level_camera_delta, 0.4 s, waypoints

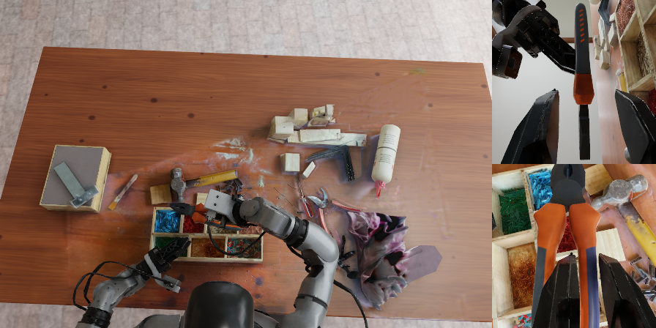R -74 950 228, -66 73 18, 26 0 97, 17. L -143 954 147, 81 3 58, -1 100 -3, 42. Camera 1092, 1 94 35, 100 -1 0

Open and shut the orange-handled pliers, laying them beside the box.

R499509444499494497483 L392480494502511499517
